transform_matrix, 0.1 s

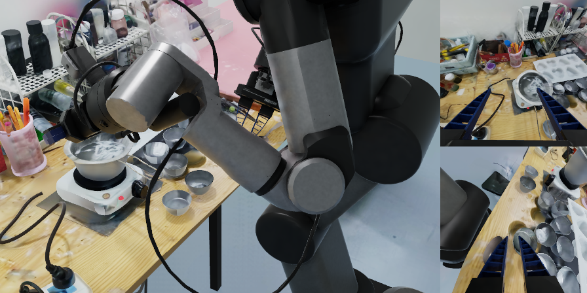R 190 -66 29, 6 70 -71, 92 23 31, 23. L 334 321 228, 78 -20 -60, -25 -97 -1, 102. Camera -274 895 746, 39 -72 -58, -88 -48 0
right matrix: -0.383 0.922 0.059 0.190 0.673 0.235 0.701 -0.066 0.632 0.308 -0.711 0.029; gripper: 0.023
left matrix: 0.578 -0.254 0.775 0.334 -0.158 -0.967 -0.199 0.321 0.801 -0.007 -0.599 0.228; gripper: 0.102

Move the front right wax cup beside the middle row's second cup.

right matrix: -0.384 0.922 0.056 0.189 0.672 0.237 0.702 -0.061 0.633 0.307 -0.710 0.021; gripper: 0.020
